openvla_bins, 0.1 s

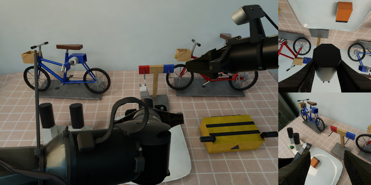R 138 -69 407, -65 -1 76, 72 -33 62, 58. L 19 57 433, 7 -6 100, -99 12 8, 36. Camera 541, -2 -70 -72

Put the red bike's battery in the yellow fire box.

135 127 133 128 132 133 150 133 133 133 122 126 128 0
